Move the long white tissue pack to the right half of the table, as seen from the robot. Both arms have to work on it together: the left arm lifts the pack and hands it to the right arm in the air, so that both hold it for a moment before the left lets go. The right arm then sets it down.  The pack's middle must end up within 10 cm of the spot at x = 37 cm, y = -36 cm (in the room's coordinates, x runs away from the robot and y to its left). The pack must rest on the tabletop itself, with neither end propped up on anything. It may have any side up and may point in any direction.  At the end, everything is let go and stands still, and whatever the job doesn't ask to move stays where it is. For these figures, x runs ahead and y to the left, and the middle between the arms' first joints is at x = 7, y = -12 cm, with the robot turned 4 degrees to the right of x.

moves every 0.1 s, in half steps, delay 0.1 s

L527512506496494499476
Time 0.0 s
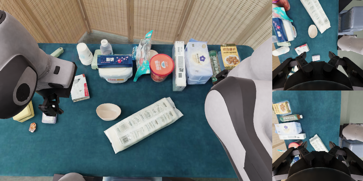C570 R565633288501600503492503400085e557550168 L443638292501600494492495401085e432550179

L554524510489490498476
L581536516483484496478
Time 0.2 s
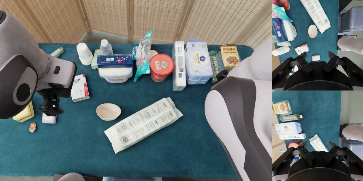C570 R565633288501600503492503400085e557550168 L443639292501600494492494400075e432549179

L574534516485486497494
L579542522482486498500
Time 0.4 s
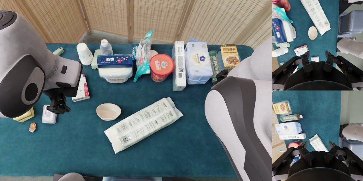C570 R565633288501600503492503400085e557550168 L448640292502600492496492400061e433549181

L584544525482484495500
L593548526478480493500
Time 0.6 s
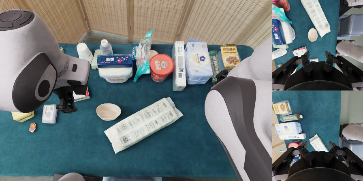C570 R565633288501600503492503400085e557550168 L453642293502599489498489401061e433547186

L575540524482484495500
L578542524482484495500
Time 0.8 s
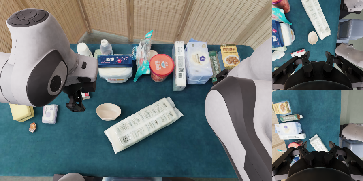C570 R565633288501600503492503400085e557550168 L459646294504599484503484401061e434545193

L583546524482484495500
L593550524480480494500
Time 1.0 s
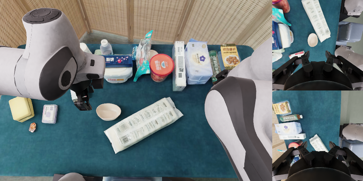C570 R565633288501600503492503400085e557550168 L462648295505598482505482402061e435544197

L576540520483484496500
L578544521482484495500
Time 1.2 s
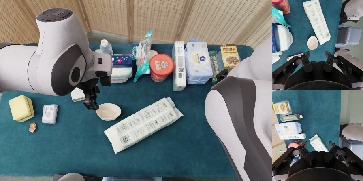C570 R565633288501600503492503400085e557550168 L468650296506598479509478403061e436543202

L582548521480482494500
L593554524480480494500
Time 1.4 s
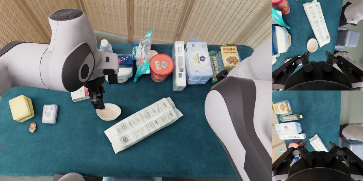C570 R565633288501600503492503400085e557550168 L472653297507597476512475404061e437542208

L576546520483484496500
L579550519482484495500
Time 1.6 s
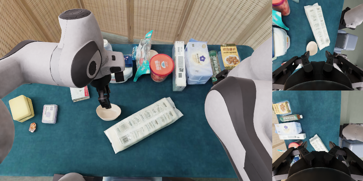C570 R565633288501600503492503400085e557550168 L477656298509596472516471406061e439542213

L583552520482482495500
L589558521480480494500
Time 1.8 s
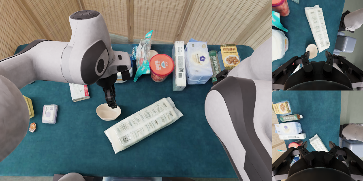C570 R565633288501600503492503400085e557550168 L483659299511594469519467408061e440542220

L573548518483484496500
L575554517482484495500
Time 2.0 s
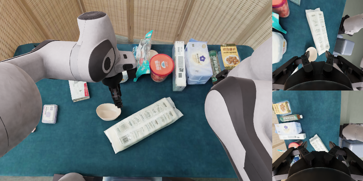C570 R565633288501600503492503400085e557550168 L488663300513593466522463410061e442543226

L579558519482482495500
L588564520479480495500
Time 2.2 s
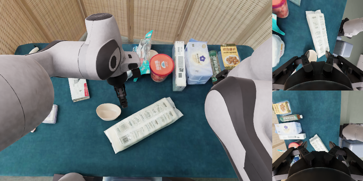C570 R565633288501600503492503400085e557550168 L492666301515592463525460412061e443544231

L571552516483484496500
L574560516482484495500
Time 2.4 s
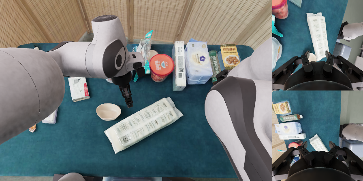C570 R565633288501600503492503400085e557550168 L496668302517590461527458414061e445545235

L575564517482482495500
L578568516482480495500
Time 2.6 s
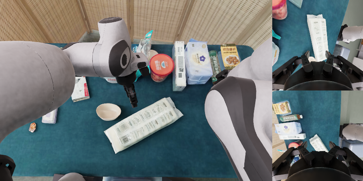C570 R565633288501600503492503400085e557550168 L500672303518589458529454416061e446547240

L566558516483482496500
L560556514483484496500
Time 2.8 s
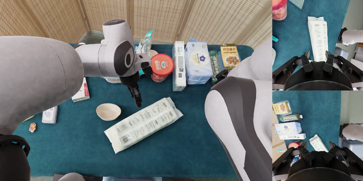C570 R565633288501600503492503400085e557550168 L505677304521587455533450420061e448550247

L554550512486486496500
L548546511488486497500
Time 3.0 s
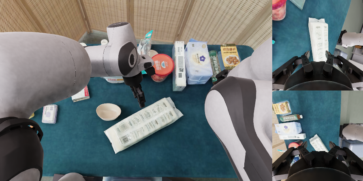C570 R565633288501600503492503400085e557550168 L507680304522586453534448422061e449551250

L544542510489488498500
L539538507489488498500
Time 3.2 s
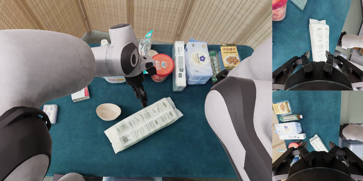C570 R565633288501600503492503400085e557550168 L509682305524585452536447423061e450553253

L536532507492490497500
L534528506492490497500
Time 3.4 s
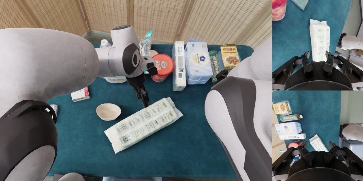C570 R565633288501600503492503400085e557550168 L511684305524584451537445425061e451555255

L533526505492490497500
L533526505492490497500
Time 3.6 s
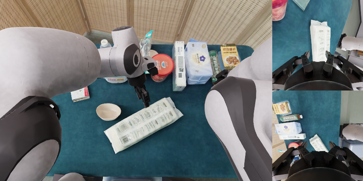C570 R565633288501600503492503400085e557550168 L512686306525583450538444426061e452556257

L531526504492492497500
L528522505495492497500
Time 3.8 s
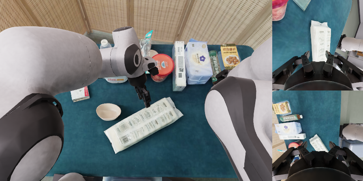C570 R565633288501600503492503400085e557550168 L513687306526582450538443427061e452557258

L525518502495494497500
L522514503497494498500
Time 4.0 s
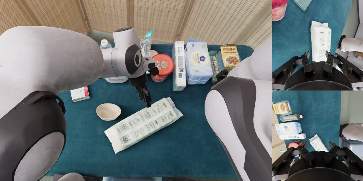C570 R565633288501600503492503400085e557550168 L513688306526582449539443428061e452557259

L521510502497494498500
L519510501497494498500
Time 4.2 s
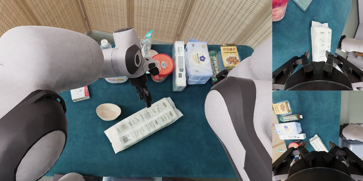C570 R565633288501600503492503400085e557550168 L514688306527582449539443428061e452558259

L519510501497494498500
L516510501
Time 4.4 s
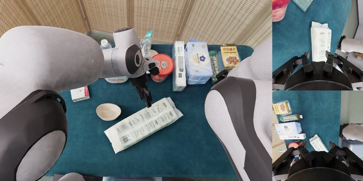C570 R565633288501600503492503400085e557550168 L514688306527582449539442428061e452558259

L512510501
L506506502
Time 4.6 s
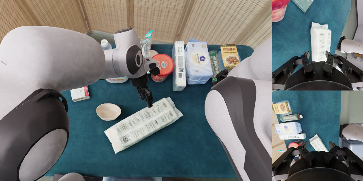C570 R565633288501600503492503400085e557550168 L516689306528581449540441429061e453559260

hold
hold
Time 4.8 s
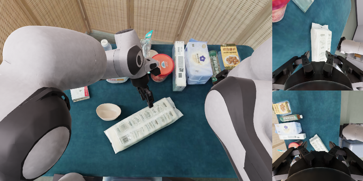C570 R565633288501600503492503400085e557550168 L516690306529581449540441430061e453559261

L497496501
L498496499
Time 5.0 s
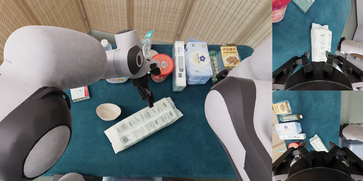C570 R565633288501600503492503400085e557550168 L516690306529581449540441430061e453559261

L497496498
L497496498
L497496498
L497496498
L497496498
L497496498
L501514488
L507532478500502500500
L515544464
L522552452500504500500
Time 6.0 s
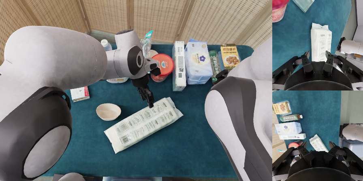C570 R565633288501600503492503400085e557550168 L517691305529581449540441430061e454559261

L525552449
L524548451
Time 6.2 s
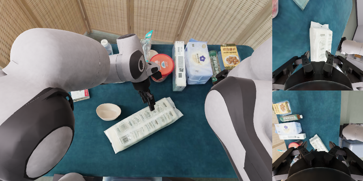C570 R565633288501600503492503400085e557550168 L518694302528581448540441430061e454560262

L522536450490512493500
L520528446481522489500
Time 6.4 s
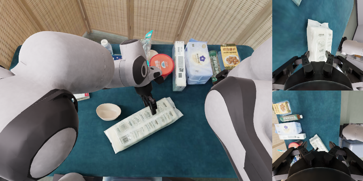C570 R565633288501600503492503400085e557550168 L520696299528581448540441430061e456561262

L519522443470530484500
L521520444465534481500
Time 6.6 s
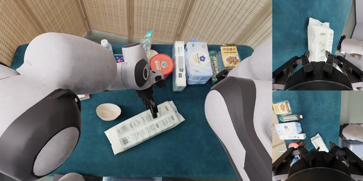C570 R565633288501600503492503400085e557550168 L521697294527578443536437431061e456562263

L526520450460536480500
L526522455459536482500
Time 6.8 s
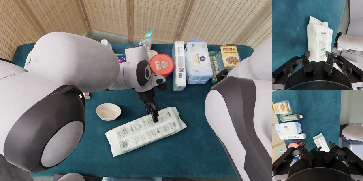C570 R565633288501600503492503400085e557550168 L523698289525571435528430434061e457564266

L516520472470528487500
L507520490484520492500
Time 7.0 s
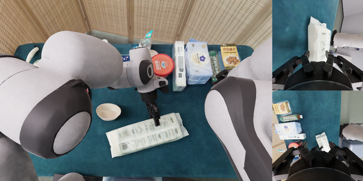C570 R565633288501600503492503400085e557550168 L525698285523564426521423440061e459568269

L493496517493514496500
L481466535497512498500
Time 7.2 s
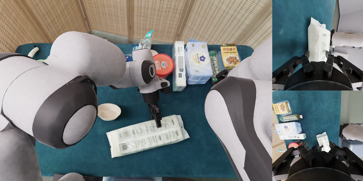C570 R565633288501600503492503400085e557550168 L527699284523560423518420443061e460572272

L453438541498512499500
L425424539500512500500
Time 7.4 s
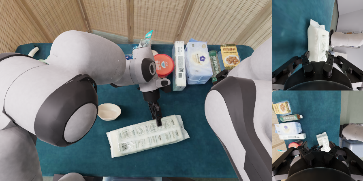C570 R565633288501600503492503400085e557550168 L527697286523558422517419444061e459572273

L399436521502510501500
L388454505503510502500
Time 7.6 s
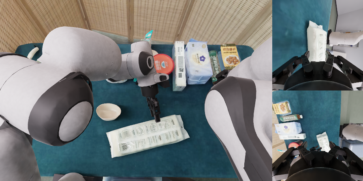C570 R565633288501600503492503400085e557550168 L524692289523557421516418445061e457570272

L390472488503510502500
L412488480503510502500
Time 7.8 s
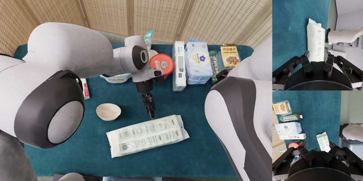C570 R565633288501600503492503400085e557550168 L516687292523558422516418445061e453567270

L423496475503512502500
L432498476503512502500
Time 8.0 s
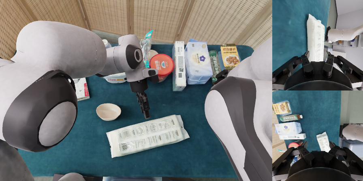C570 R565633288501600503492503400085e557550168 L513687291524558422516418445061e452565269

L434500480503512502500
L437500482503510502500
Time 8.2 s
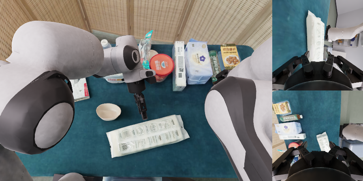C570 R565633288501600503492503400085e557550168 L510687290523558422516418445061e451564268

L440498486503510502500
L444498486503510502500
